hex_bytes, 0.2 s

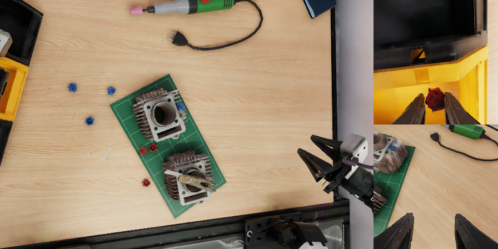R 460 495 -43, -49 64 59, 76 -1 65, 41. L -182 659 99, 9 98 18, 94 -2 -35, 18. Camera 714, 33 94 1, 94 -33 0

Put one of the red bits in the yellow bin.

8008008008008008008BF7FD7FE82B8077FE802AAF
